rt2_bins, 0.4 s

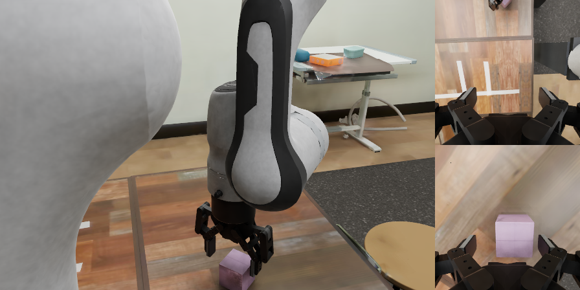R 313 -10 48, 1 0 -100, -74 -67 -1, 85. L 323 244 445, -4 2 -100, -100 4 4, 85. Camera -203 153 528, 88 -23 -42, -25 -97 0

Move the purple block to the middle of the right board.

0 128 128 147 128 128 128 0 128 128 128 128 128 128 0
